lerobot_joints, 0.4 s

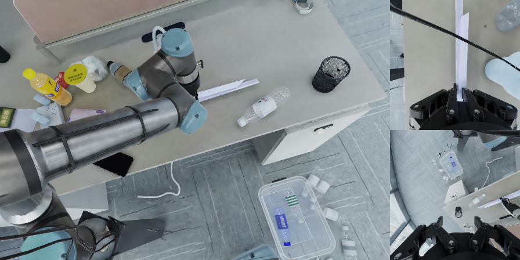R joints 45 -128 109 -94 -70 -41, 371 -358 434, 50 -1 -87, -1 100 -2, 88. L joints 59 -66 105 -130 -91 27, 564 115 44, 1 -2 -100, 85 52 0, 14. Camera 215 -89 788, 30 21 -93, 28 -95 -13
{"right_j1.pos": 45.4, "right_j2.pos": -127.6, "right_j3.pos": 109.3, "right_j4.pos": -94.4, "right_j5.pos": -70.5, "right_j6.pos": -41.1, "right_grip.pos": 100, "left_j1.pos": 58.7, "left_j2.pos": -66.0, "left_j3.pos": 105.0, "left_j4.pos": -129.6, "left_j5.pos": -90.7, "left_j6.pos": 27.3, "left_grip.pos": 17}

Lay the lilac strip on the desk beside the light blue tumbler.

{"right_j1.pos": 45.4, "right_j2.pos": -127.6, "right_j3.pos": 109.3, "right_j4.pos": -94.4, "right_j5.pos": -70.5, "right_j6.pos": -41.1, "right_grip.pos": 100, "left_j1.pos": 59.1, "left_j2.pos": -67.1, "left_j3.pos": 107.3, "left_j4.pos": -130.2, "left_j5.pos": -90.2, "left_j6.pos": 27.6, "left_grip.pos": 0}
